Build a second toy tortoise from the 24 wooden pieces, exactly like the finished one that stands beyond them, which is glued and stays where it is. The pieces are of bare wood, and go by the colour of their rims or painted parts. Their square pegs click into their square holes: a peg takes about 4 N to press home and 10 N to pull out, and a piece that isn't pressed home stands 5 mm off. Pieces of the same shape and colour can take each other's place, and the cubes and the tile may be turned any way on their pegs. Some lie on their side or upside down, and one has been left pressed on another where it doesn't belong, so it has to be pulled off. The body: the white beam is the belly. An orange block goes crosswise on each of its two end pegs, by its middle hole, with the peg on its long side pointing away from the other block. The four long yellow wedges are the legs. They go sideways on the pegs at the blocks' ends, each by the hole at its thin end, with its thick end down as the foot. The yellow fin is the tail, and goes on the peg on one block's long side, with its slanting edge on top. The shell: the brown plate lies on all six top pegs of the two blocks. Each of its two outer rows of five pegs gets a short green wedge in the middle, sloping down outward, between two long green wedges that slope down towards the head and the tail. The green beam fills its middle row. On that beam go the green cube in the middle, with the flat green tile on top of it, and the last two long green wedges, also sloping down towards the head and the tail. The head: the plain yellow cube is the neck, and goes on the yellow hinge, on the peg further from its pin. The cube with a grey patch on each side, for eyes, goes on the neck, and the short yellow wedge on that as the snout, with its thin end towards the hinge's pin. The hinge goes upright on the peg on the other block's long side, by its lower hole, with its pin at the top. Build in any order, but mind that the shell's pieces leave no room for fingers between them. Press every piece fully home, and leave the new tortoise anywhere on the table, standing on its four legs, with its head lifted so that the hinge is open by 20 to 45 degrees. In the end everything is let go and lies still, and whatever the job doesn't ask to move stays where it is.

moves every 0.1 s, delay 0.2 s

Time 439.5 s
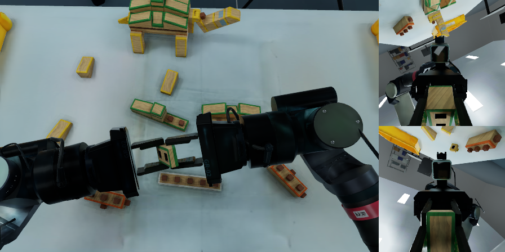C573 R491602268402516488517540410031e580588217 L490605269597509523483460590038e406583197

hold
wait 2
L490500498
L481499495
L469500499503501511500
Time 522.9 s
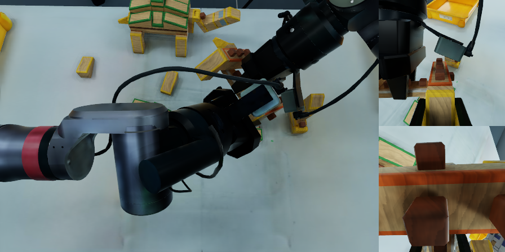C573 R528619307441577476432437462032e583563260 L530608288569560540547504412031e422573259

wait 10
L495496499
L491492497
L489490497
R503502502 L490491497
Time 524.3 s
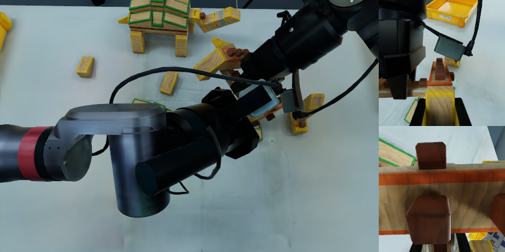C573 R527619306441577475433436462032e583563261 L529608287569560540547504412031e421573259

R502502501 L494495499
R502501501 L498499500
hold
hold
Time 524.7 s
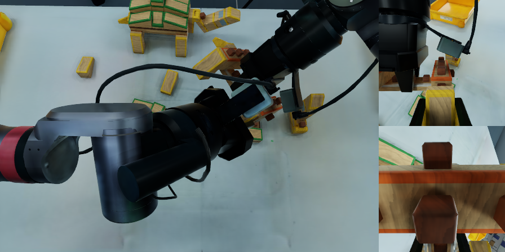C573 R527619306441577475433436462031e583563261 L526605286569560540547505412031e418571259

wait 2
L501501501
L504503502501500499490
L505504502
L504504500
L503503499
L503502500
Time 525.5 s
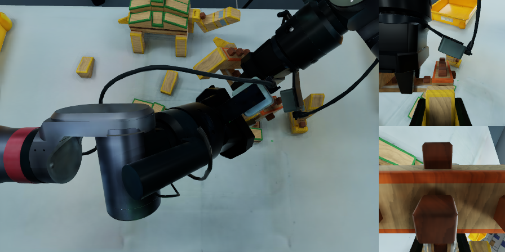C573 R527619306441577476433437462031e583563261 L527605287569559541548505412031e419572258

L502502500
L502502500
L503503500
L503503501
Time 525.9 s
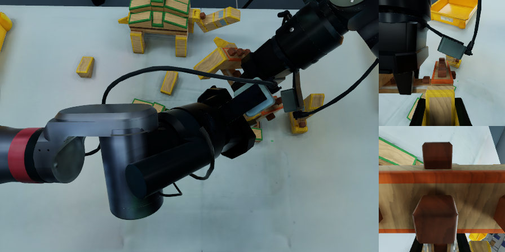C573 R528619307441577476433437462031e583563261 L527606287570559541548505412031e419572258

R498499499 L502502501
R497498499
R497498499
R497498499
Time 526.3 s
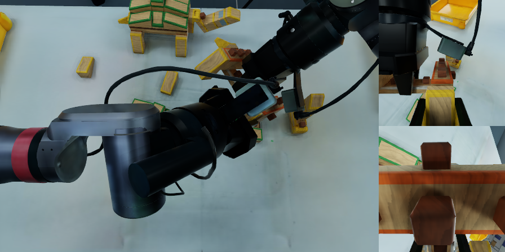C573 R528620307442578476432437462031e583563260 L528606288570559541548504412031e420573258

R497498499
R497498499
R497498499
R497498499
R497498499
R497498499
R497498499
R497498499
R497498499
R497498499 L501503501
R497498499 L502504502
R497498499 L502504502
R496498499 L500503501
R496498499 L499503501
R496498499 L499503501
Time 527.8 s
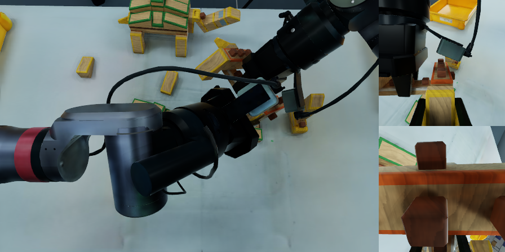C573 R528620307442578476432438462032e583563260 L529606288570558541548504412031e420573258

R496498499 L499503501
R496498499 L499503501
R496498499 L499503501
R496498499 L499503501
R496498499 L499503501
R496498499 L499503501
R496498499 L499503501
R496498499 L499503501
R496498499 L499503501
R496498499 L496500499
R496498499 L492497497
R497498499 L492496497
L494496497500501499490
R502501501 L497497498
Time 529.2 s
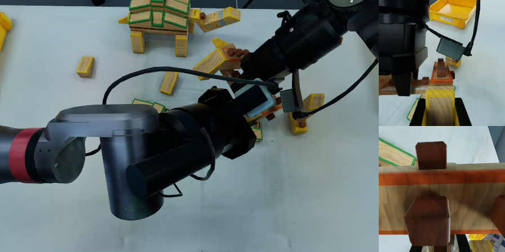C573 R527619306441577476433436462032e583563261 L527606287570559541548505412031e419572258

R502501501 L498499499
hold
hold
hold
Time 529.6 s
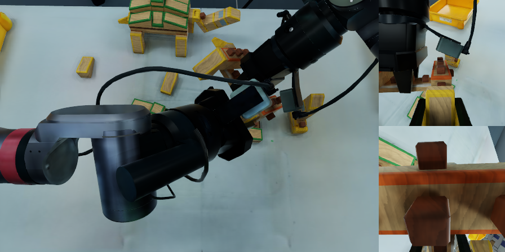C573 R527619306441577476433436462032e583563261 L526605286571558540547504412031e418572258

hold
L503501499500498501490
L505502499500496502490
L507501498
L505503499
L503504500
L503503500
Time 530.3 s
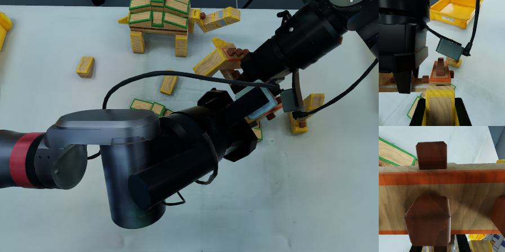C573 R527619307441577476433437462032e583563261 L527605286568559543550505414031e420574258

L503502500
L502502500
L502502500
L503502500
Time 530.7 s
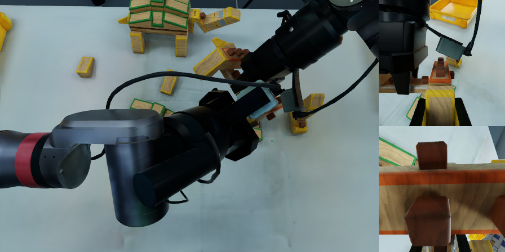C573 R527619307441577476433437462032e583563261 L528606287568559543550505414031e421574258

L503502501
L503502501
L502502500
L502501499
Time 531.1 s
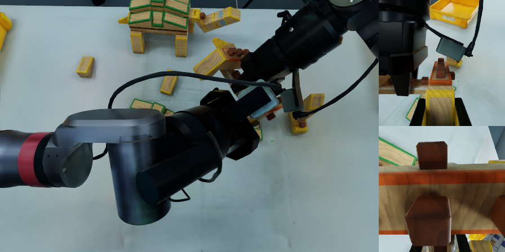C573 R527619307441577476433437462032e583563261 L529607287568559543550505414031e422574258

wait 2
L502503500
L504504502
L504505503
R498499499 L503505503
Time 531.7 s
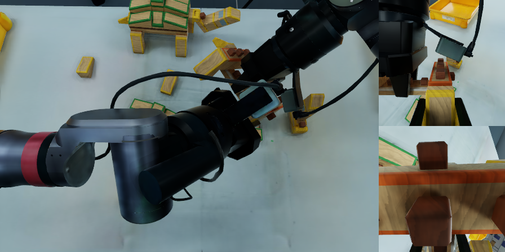C573 R528619307441577476432437462032e583563261 L530607287568559543550505414031e422574258

R497499499 L502504502
R495498498 L501503501
R495498498 L499501500
R495497498 L498500500
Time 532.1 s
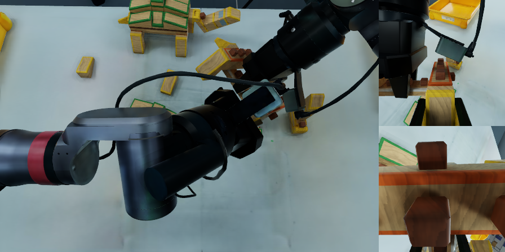C573 R529620307442578476432438462032e583563261 L531608288568559543550505413031e423575258

R495497498 L498500500
R495498498
R496498498
R496498499
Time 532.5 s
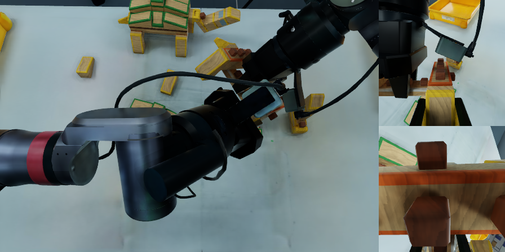C573 R529620307442578476432438462032e583563261 L531608288568559543550505413031e423575258

R496498499
R496498499
R496498499
R496498499
R496498499
R496498499
R496498499
R496498499
R496498499
R496498499 L500502501
R496498499 L502504502
R496498499 L501504502
R496498499 L500503502
R496498498 L498501501
R495498498 L497500500
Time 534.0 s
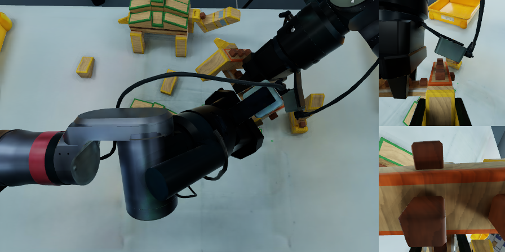C573 R529620307442578476432438462032e583563260 L531608288569559543550505413031e423575258

R495498498 L497500500
R496498499 L498500501
R497499499
R498499499
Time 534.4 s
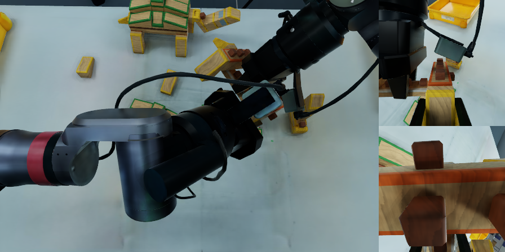C573 R528619307442578476432437462032e583563260 L531608288568559543550505413031e423575258

R498499499
R498499499
R498499499
R498499499
R498499499
R498499499
R498499499
R498499499
R498499499
R498499499 L500502502
R498499499 L501502502
R498499499 L501503503
R497499499 L502503503
R497498499 L501503503
R496498499 L500502503
R496498498 L498501501
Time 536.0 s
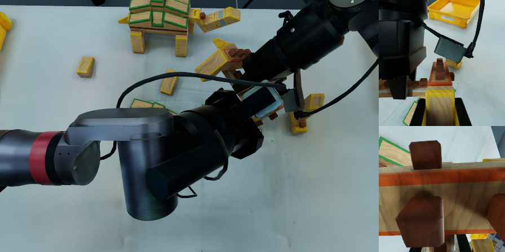C573 R528620307442578476432438462032e583563260 L531608288568559542550505413031e423575258

R496498498 L496499500
R496498498 L497499500
R498499499 L498500501
hold
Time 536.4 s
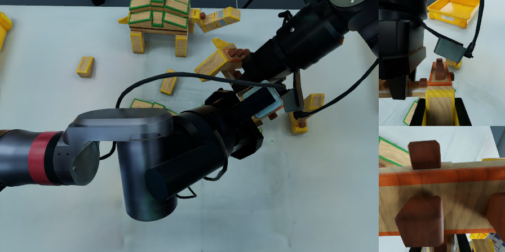C573 R528619307442578476432437462032e583563260 L531608288568559543550505413031e423575258

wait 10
L495496499
L490492496
L489491496
R502501501 L490491497501501500490
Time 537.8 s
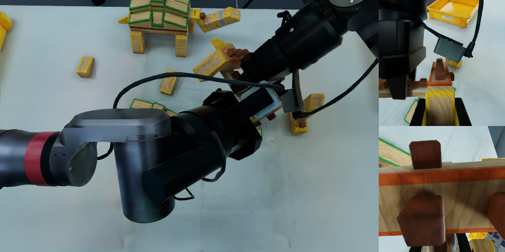C573 R527619306441577476433436462032e583563261 L529607287568560543550505413031e422574258

R502501501 L494495500
L497498501
hold
hold
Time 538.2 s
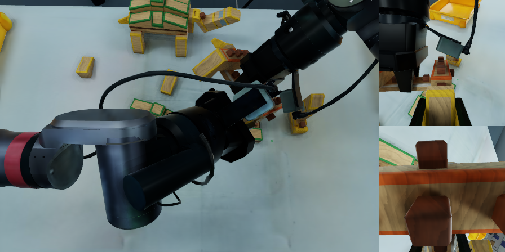C573 R527619306441577475433436462032e583563261 L526605286568559542549506413031e419573258

L503501501500499499490
L505502501500498499490
L505503501
L504503501
L503503501
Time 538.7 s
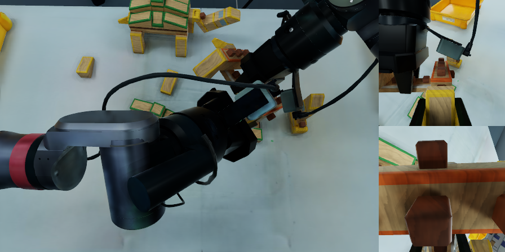C573 R527619306441577476433437462032e583563261 L527605286568559544550506414031e420574257

L503502500
L502502500
L502502501
L502503501
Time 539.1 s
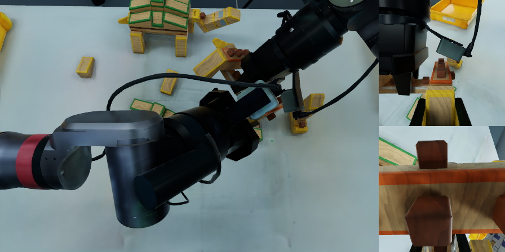C573 R528619307441577476433437462032e583563261 L528606287568559544551506414031e421574257

L502503501
R498499499 L502503500
R497498499 L501502500
R497498499 L500502500
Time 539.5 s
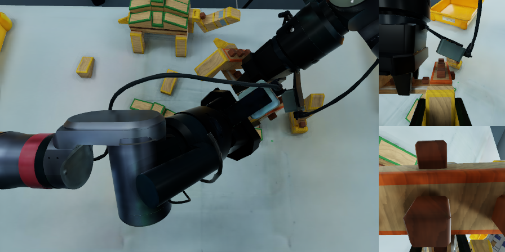C573 R528620307442578476432437462032e583563260 L529606287568558544550505414031e422575257

R497498499 L500502500
R497498499 L500502500
R497498499 L500502500
R497498499 L500502500
R497498499 L500502500
R497498499 L500502500
R497498499 L500502500
R497498499 L500502500
R497498499 L500502500
R497498499 L500502500
R497498499 L501503501
R497498499 L502504502
R497498499 L501505502
R497498499 L500504501
R496498498 L499504501
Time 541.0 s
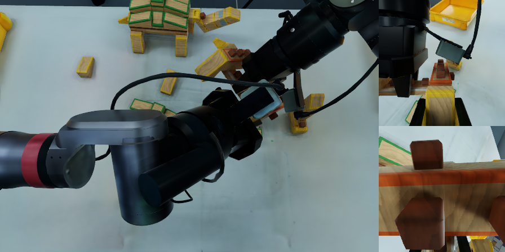C573 R528620307442578476432438462032e583563260 L530606287569558544550505414031e422575257

R496498498 L499504501
R496498498 L499504501
R496498499 L499504501
R496498499 L499504501
R496498498 L499504501
R496497498 L499504501
R496497499 L499504501
R496497499 L499504501
R496497499 L499504501
R496497499 L498503501
R496497498 L495500499
R496497498 L492497496
R497498499 L492496497
L493497498500501499490
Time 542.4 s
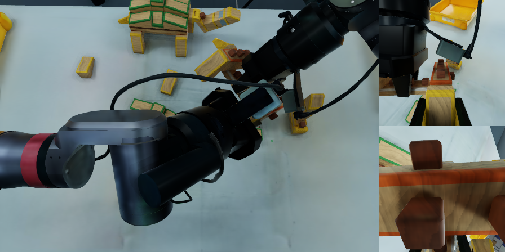C573 R528619306441577476432437462032e583563260 L529606287568558544550506414031e422574257

R502501501 L495498500
R502502500 L497500500
hold
hold
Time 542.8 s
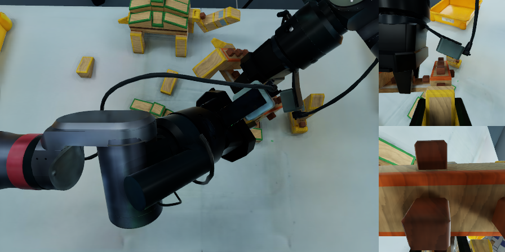C573 R527619306441577476433436462032e583563261 L527605286569558543549506413031e419574257

hold
L501501500498499500490
L503502500497498501490
L504502501
L504501502
L503502502
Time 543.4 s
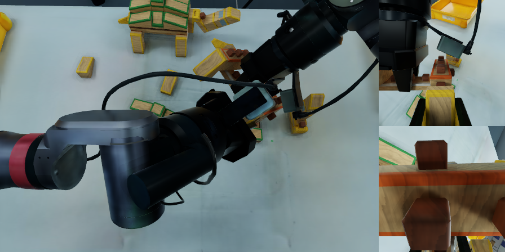C573 R527619306441577476433437462032e583563261 L527606286568560543551504414031e420574257

L503501501
L503501501
L503502501
L503502501
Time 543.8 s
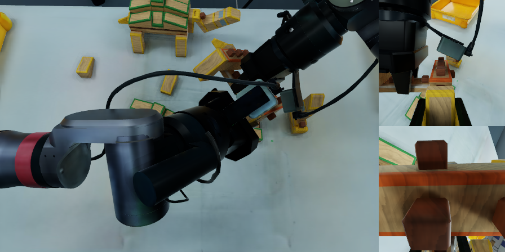C573 R527619306441577476433437462032e583563260 L528606287568560543551504414031e421574258

L502503501
L501502501
hold
hold
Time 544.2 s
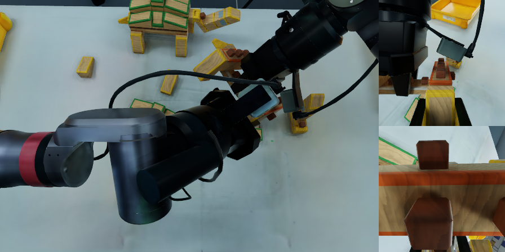C573 R527619306441577476433437462032e583563260 L529607287568560543551503414031e422574258

hold
L502503501
L504504502
L504505503
R498499500 L503505503
R497498500 L501504503
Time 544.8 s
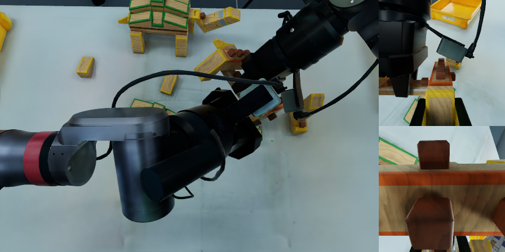C573 R528619307442578476432437462031e583563260 L530607288568559543551504414031e423575258

R496497499 L500503502
R495497499 L499501501
R495497499 L498501501
R495497499 L498501501
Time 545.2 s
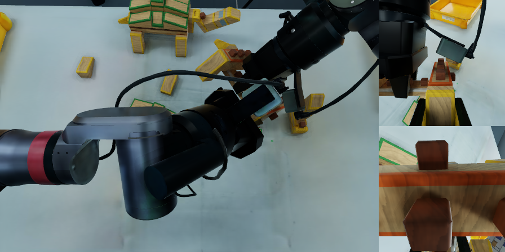C573 R529620307442578476432438462031e583563260 L531608288568559542550503414031e423575258

R495497499 L498501501
R496497499 L498501501
R496497499 L498501501
R496498499
R496498499
R496498499
R496498499
R496498499
R496498499
R496498499
R496498499
R496498499
R496498499 L500502502
R496498499 L501504503
R496498499 L501504503
R496497499 L500503502
R496497499 L498501501
R496497499 L497500501
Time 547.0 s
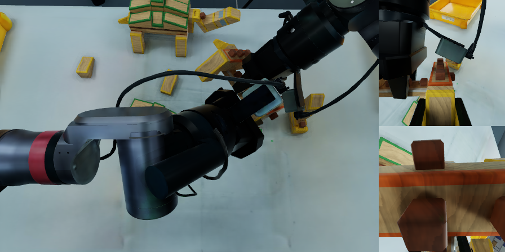C573 R529620307442578476432438462032e583563260 L531608288569559542550503414031e423575258

R496497499 L497500501
R497498499 L498501501
R498498499 L498501501
R498498499 L498501501
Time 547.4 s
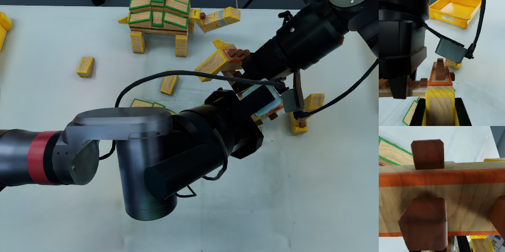C573 R528620307442578476432437462032e583563260 L531608288568559542550504414031e423575258

R498499499 L498501501
R498499499 L499501501
R498499499 L499501501
R498499499 L499501502
R498499499 L499501502
R498499499 L499501501
R498499499 L499501501
R498499499 L499501502
R498499499 L499501502
R498499499 L499502502
R498499499 L500503503
R498499499 L501504503
R498499499 L501504503
R497498499 L500504503
R497498499 L499503503
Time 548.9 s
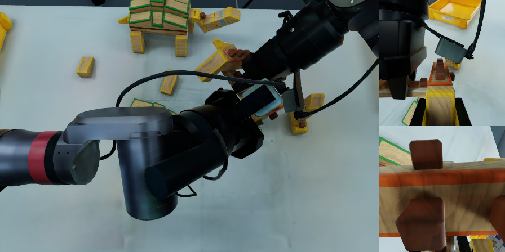C573 R528620307442578476432438462032e583563260 L531608288569559542550503414031e423575258

R497498499 L497501502
R497498499 L496500501
R497498499 L496500501
R498499499 L497500502
L498501502
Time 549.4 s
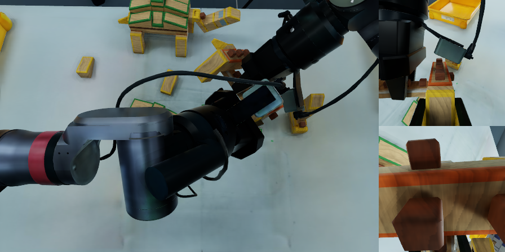C573 R528619307442578476432437462032e583563260 L531608288568559542550503414031e423575258

L498501502
L498501502
L498501502
L498501502
L498501502
L498501502
L498501502
L498501502
L498501502
L498501502
L494497499
L489492496
L489490497
R503501502 L491490498501500500490
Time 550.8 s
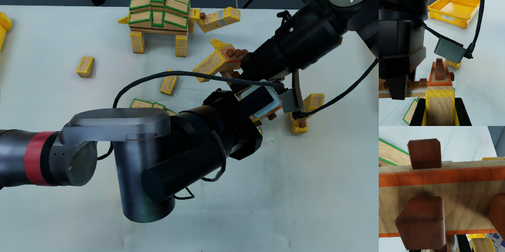C573 R527619306441577475433436462032e583563261 L529607287568560542550504414031e422574258

R503501502 L495494499
R502501501 L498497500
R502501501
hold
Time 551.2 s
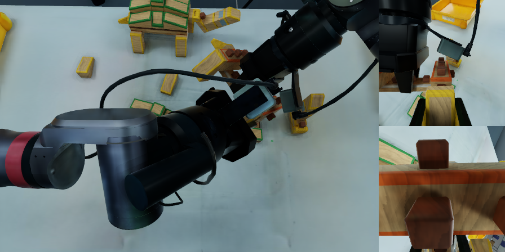C573 R527619306441577475433436462032e583563261 L527604286568560543550504414031e420573258

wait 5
L502503500500500499490
L504505499
L504506499
L505504499
L503503500
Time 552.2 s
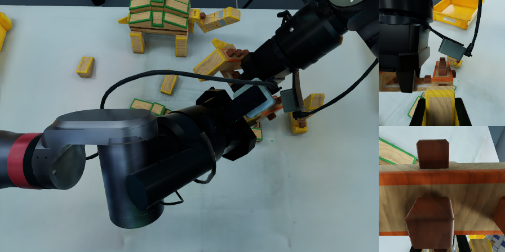C573 R527619306441577476433437462032e583563261 L527605287568559543551505414031e420574257

L503503500
L503503500
L503502500
L503502499
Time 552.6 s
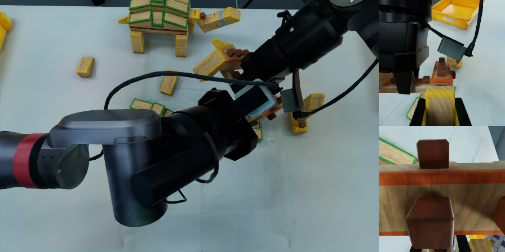C573 R527619306441577476433437462032e583563261 L528606287568559543551504414031e421574257

L503502500
L503503500
R498499499 L503503500
R497499499 L503503500
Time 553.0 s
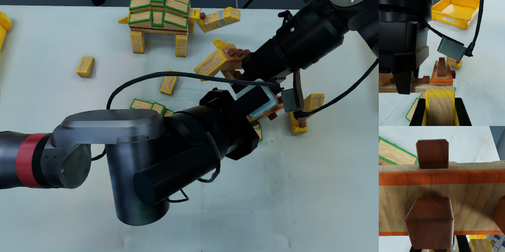C573 R528619307442578476432437462032e583563261 L529606287568559543551504414031e421574257

R497499499 L502502500
R497498499 L501502500
R496498499 L501502499
R496498499 L501502499
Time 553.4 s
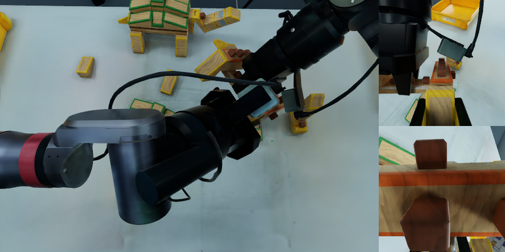C573 R528620307442578476432438462032e583563260 L529606287569558543551504414031e422575257

R496498499 L501502499
R497498499 L501502499
R497498499 L501502499
R497498499 L501502499
R497498499 L501502499
R497498499 L501502499
R497498499 L501502499
R497498499 L501502499
R497498499 L497499497
R497498499 L494496495
R498499499 L494496497
L496496499499501499490
L498498500
hold
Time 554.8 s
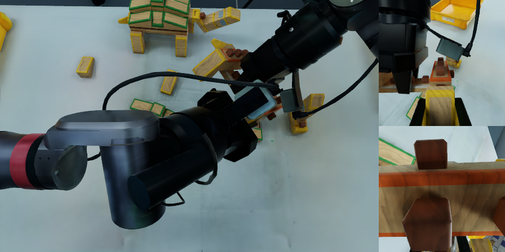C573 R527619306441577476433436462032e583563261 L527605286569559543550504414031e420574257

hold
hold
L503501500500499501490
L505502500
L506502500
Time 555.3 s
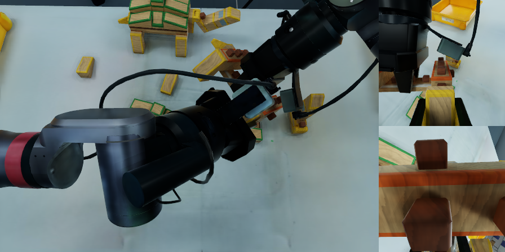C573 R527619306441577476433437462032e583563261 L527605286569559542550503414031e419573257

L504503500
L503503500
L503502500
L503502500
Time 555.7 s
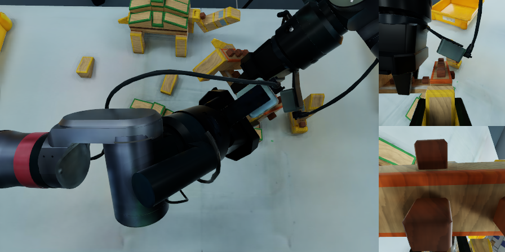C573 R527619306441577476433437462032e583563261 L528605287568559543551504414031e421574258

L503502500
L503502501
L503502501
L502502500
